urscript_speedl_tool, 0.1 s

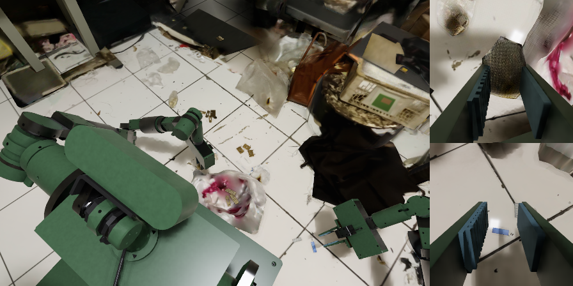R 367 836 145, -55 82 -14, -25 0 97, 28. L -53 872 440, 3 99 -10, 53 -10 -84, 26. Camera 974, 0 85 53, 100 0 0

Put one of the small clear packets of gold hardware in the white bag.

speedl(in_tool([0.000, 0.000, 0.000, 0.00, 0.00, 0.00]), a=5) # right
rq_move(172) # right
speedl(in_tool([0.130, 0.385, 0.053, -0.12, 0.02, 1.02]), a=5) # left
rq_move(190) # left
